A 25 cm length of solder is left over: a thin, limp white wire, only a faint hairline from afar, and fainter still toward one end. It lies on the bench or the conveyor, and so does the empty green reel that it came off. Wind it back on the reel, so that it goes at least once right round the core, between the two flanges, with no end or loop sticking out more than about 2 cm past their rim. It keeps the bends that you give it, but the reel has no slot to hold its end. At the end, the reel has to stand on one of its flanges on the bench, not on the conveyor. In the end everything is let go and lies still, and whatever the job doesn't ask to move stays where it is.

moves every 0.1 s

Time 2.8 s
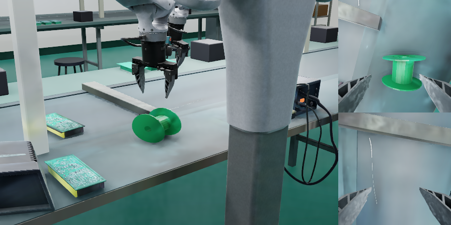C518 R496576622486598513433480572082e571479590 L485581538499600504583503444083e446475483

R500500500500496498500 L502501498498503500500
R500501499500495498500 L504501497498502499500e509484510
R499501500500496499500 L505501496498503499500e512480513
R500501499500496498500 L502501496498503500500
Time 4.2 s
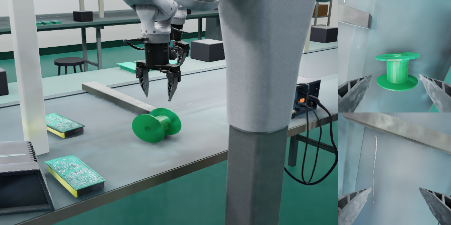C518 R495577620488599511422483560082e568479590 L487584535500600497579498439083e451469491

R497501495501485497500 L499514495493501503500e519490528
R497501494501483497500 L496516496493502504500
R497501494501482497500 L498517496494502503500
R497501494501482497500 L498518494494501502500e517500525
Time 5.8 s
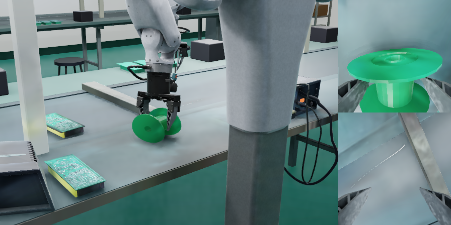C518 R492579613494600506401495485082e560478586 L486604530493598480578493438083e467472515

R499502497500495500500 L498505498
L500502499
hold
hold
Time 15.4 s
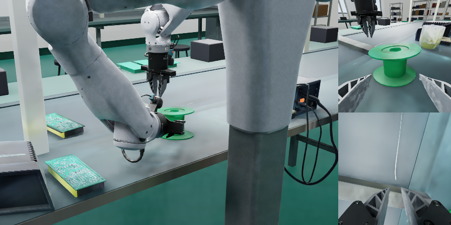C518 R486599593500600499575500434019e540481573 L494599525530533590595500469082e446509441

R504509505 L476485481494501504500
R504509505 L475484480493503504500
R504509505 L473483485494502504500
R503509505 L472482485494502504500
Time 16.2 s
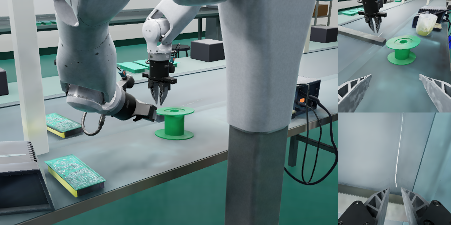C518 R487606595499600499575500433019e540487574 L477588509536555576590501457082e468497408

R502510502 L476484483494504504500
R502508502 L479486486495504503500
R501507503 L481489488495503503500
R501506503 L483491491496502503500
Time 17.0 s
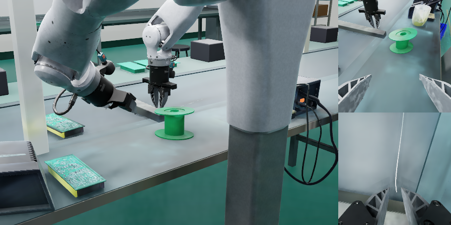C518 R487610595499600499575500433019e539490574 L466581501539565566586500449082e474494404

R501502502 L493496497498501501500
R502502503 L494496497
R502503503 L494496496499501500500
R502502503 L494496496499501500500
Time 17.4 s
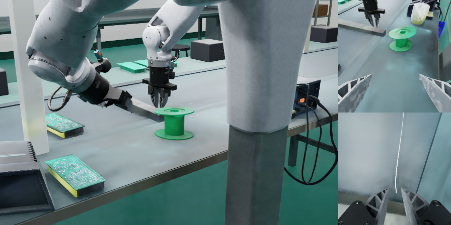C518 R487611595500600499575500433019e539491574 L464580499540566563585500447082e474494404

R501501502 L495497498
R501501502 L497499500
R501501502
R501500503
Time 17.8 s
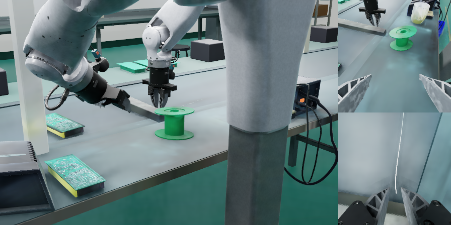C518 R487611595500600499575500433019e539491574 L463579498539567563585500447082e474494404

R501500503
R501500502
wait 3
R502500500
R504501500501499500500
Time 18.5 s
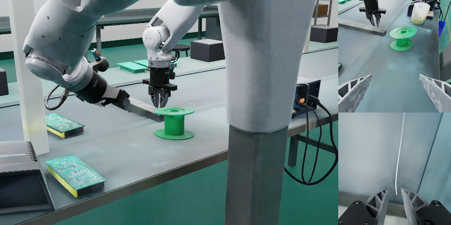C518 R488611595500600500575500434019e539491574 L463579499539567563585500447082e474494404

R503501500
R501500501
R500500501
R500501501
hold
R500502501
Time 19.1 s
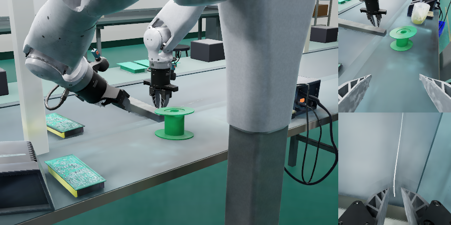C518 R488612595500600501575500434019e539491574 L463579499539567563585500447082e474494404

R500502501
hold
R500501501
R499501501
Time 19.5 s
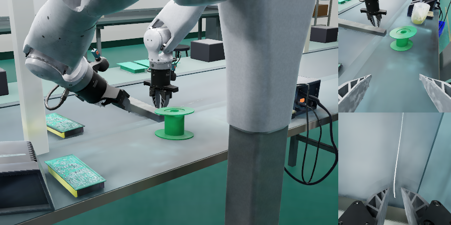C518 R488613595500600501575500434019e539492574 L463579499539567563585500447082e474494404

R499502501
hold
R500502499
R501502499
R501502499
R500503499
R500503499
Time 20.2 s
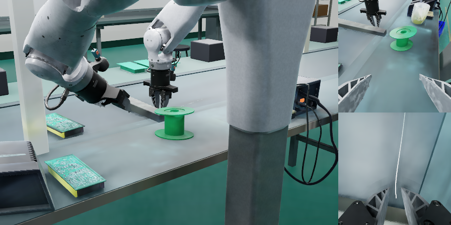C518 R488613596500600501575501434019e539492574 L463579499539567563585500447082e474494404

R501504499
R500500500
hold
hold
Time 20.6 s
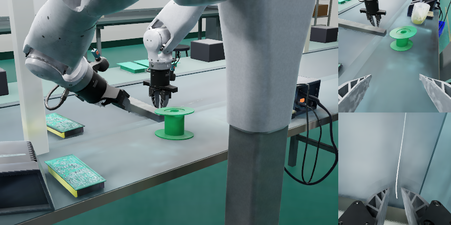C518 R488613596500600501575501434019e539492574 L463579499539567563585500447082e474494404

hold
R500501500
R500502500
R500502500
R501502499
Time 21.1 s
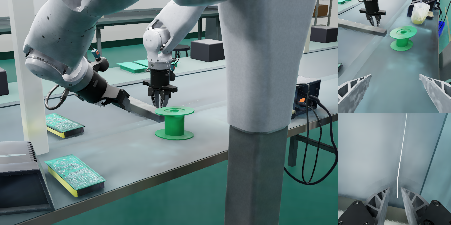C518 R488613596500600501575501434019e539493574 L463579499539567563585500447082e474494404

R501502499
R501502499
R501502499
R501502499
R501502499
R501502499
R501502499500500500481
R501502499500500500481
R501502499500500500493
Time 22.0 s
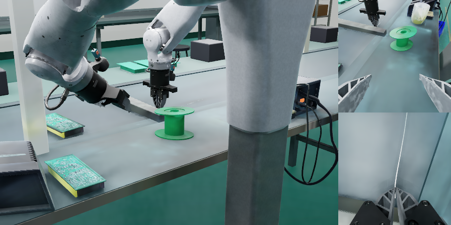C518 R487613596499600501575501434000e539493574 L463579499539567563585500447082e474494404

R501502499
R501502499
R501502499
R501502499
R501502499
R501502499
R501502499
R501502499
R501502499
R501502499
R501502499
R502492499
R502482500
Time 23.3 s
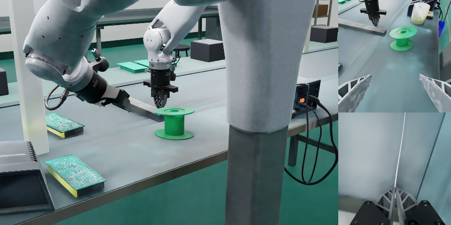C518 R488612595500600501576500435000e539491574 L463579499539567563585500447082e474494404

R508473496
R514470489499501500500
R521478481
R523485479
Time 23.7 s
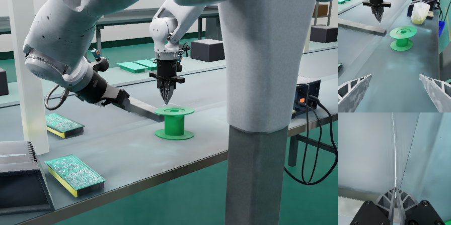C518 R495604590500600500575500434000e543479575 L463579499539567563585500447082e474494404

R521491480
R520491479
R521492476
R519493477
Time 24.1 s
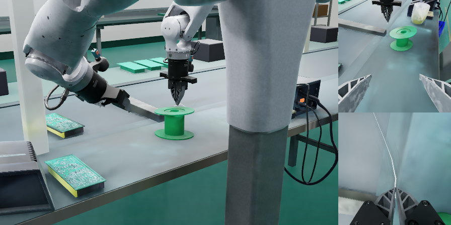C518 R503602582500600500575500434000e547473576 L463579499539567563585500447082e474494404

R517493476
R517493472e503484494
R515495474e501486494
R512496476
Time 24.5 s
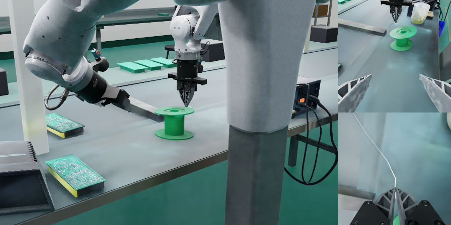C518 R511600571500600500575500434000e548467574 L463579499539567563585500447082e474494404

R509497476
R507497476
R505497482
R504498486
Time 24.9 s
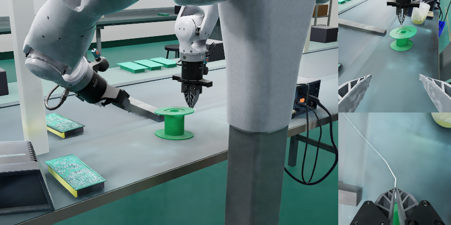C518 R514600563500600500575500434000e548466574 L463579499539567563585500447082e474494404

R503498488
R502498489
R501498491
R501498493
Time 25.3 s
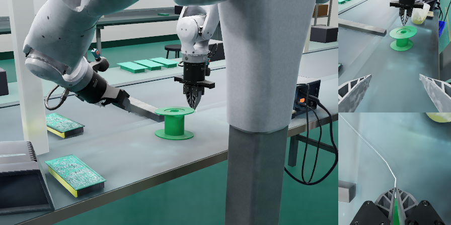C518 R515600559500600500575499434000e548466573 L463579499539567563585500447082e474494404

R501498493
R501498493
R501498493
R500498496
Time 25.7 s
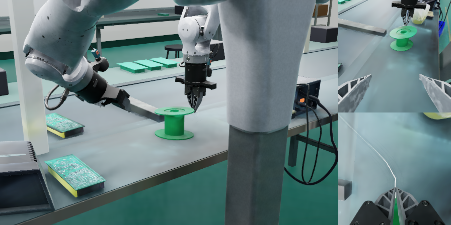C518 R516600556500600500575499434000e548466573 L463579499539567563585500447082e474494404

hold
hold
hold
hold
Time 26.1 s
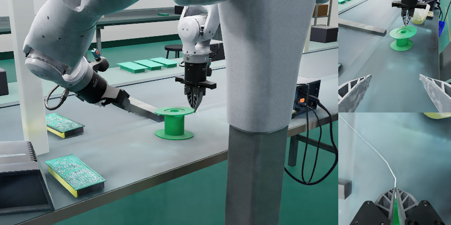C518 R516599556500600500575500434000e547466573 L463579499539567563585500447082e474494404

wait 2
R503504489
R507508478
R512511467499502500500
R513511464500505500500
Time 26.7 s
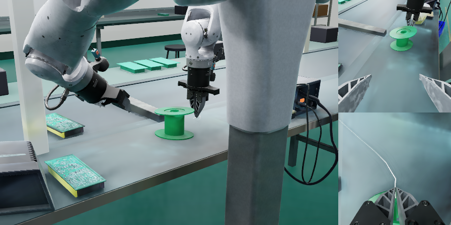C518 R518602548499600501573502431000e545468573 L463579499539567563585500447082e474494404

R509507476499503499500
R507503479498508499500
R504501479500516500500
R504501472499518500500
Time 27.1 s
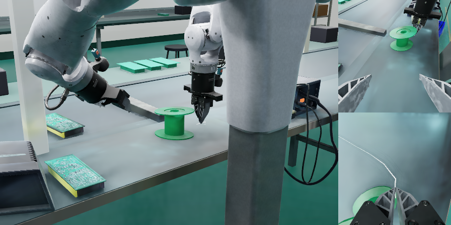C518 R520603541499600501562501422000e544472573 L463579499539567563585500447082e474494404

R501501472499518500500
R496501472499518500500
R492501472499518500500
R486501476499518501500
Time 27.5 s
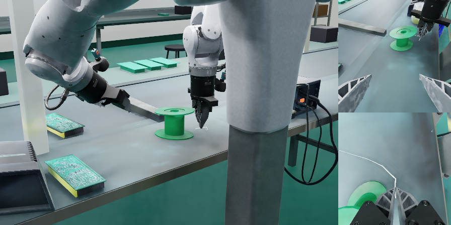C518 R518603529500600501535501406000e540478571 L463579499539567563585500447082e474494404

R483501478499518501500
R480501481499518501500
R479501482499518501500
R477501486500518501500
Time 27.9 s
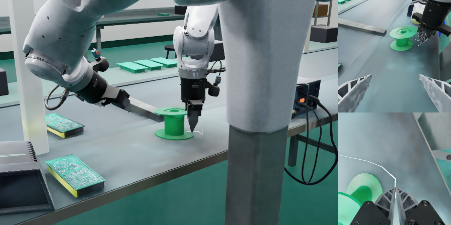C518 R511603522500600501509501400000e536482569 L463579499539567563585500447082e474494404

R476501487500518500500
R475501490499519500500
R474501492499519501500e497518500
R474501497500519501500e498519502
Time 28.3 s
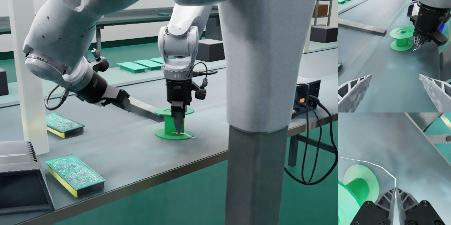C518 R502603519500600501482501402000e533487567 L463579499539567563585500447082e474494404

R475501497499519501500
R474501502499519501500
R475501504500519500500
R476501508500520500500
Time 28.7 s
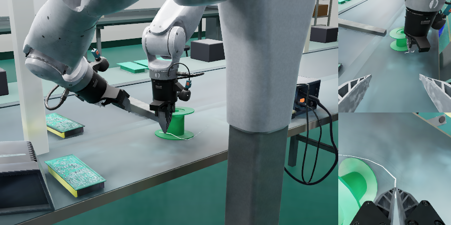C518 R492603521500600501456501410000e533492567 L463579499539567563585500447082e474494404

R477500509500519501500e502516504
R478501514500519501500e504517506
R481502515499520500500
R483501519499521500500
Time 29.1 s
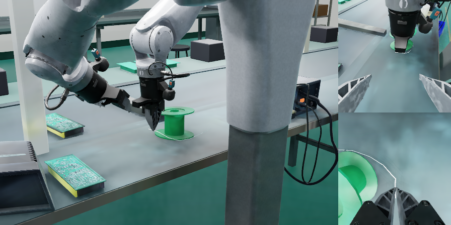C518 R484603526500600500433500425000e533497568 L463579499539567563585500447082e474494404

R484500520500520501500
R487501523500520501500
R490501524500520500500
R492501526500520500500
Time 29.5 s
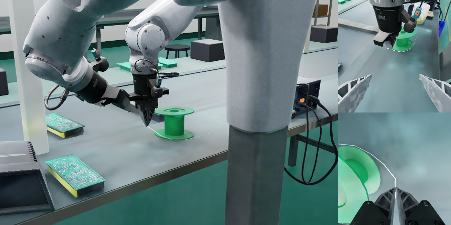C518 R479603534500600500415500447000e535499570 L463579499539567563585500447082e474494404

R494501526500520500500
R498501527500520500500
R500501528500520500500
R505501527500520500500
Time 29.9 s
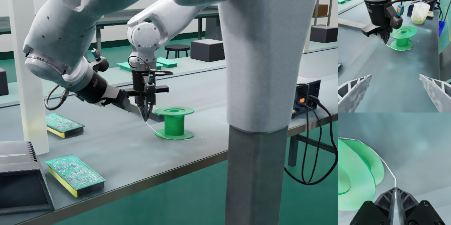C518 R478603544500600501404500472000e539500574 L463579499539567563585500447082e474494404

R509501525500519500500
R507501515500512500500
R508501512500510501500
R509501511499511501500
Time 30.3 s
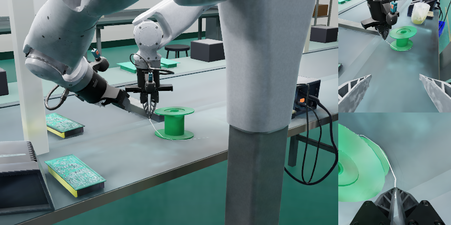C518 R481602551500600501401500490000e543500578 L463579499539567563585500447082e474494404

R511501512499511500500
R507501509500508500500
R506501506500506500500
R506501505500506500500
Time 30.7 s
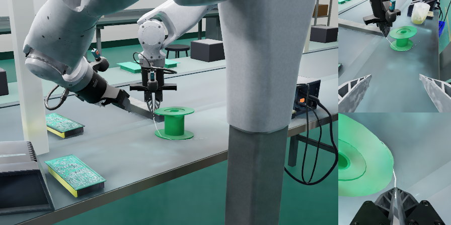C518 R484602554500600501400500501000e547500581 L463579499539567563585500447082e474494404

R507501505500507500500
R506501505500506500500
R506501505500506500500
R505501504500505500500
